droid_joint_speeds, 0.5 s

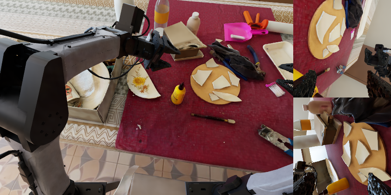R joints -53 119 95 -70 -61 -8, 352 -447 150, 68 56 -48, -35 -34 -88, 59. L joints -23 120 90 -17 52 -59, 421 -94 149, 7 -89 -46, 20 -44 88, 59. Camera 59 -4 561, 45 0 -89, 0 -100 0

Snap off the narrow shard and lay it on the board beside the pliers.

[0.00, -0.01, 0.00, 0.00, -0.01, 0.00, 0.36, 0.01, -0.02, 0.01, -0.04, 0.00, 0.00, 0.36]
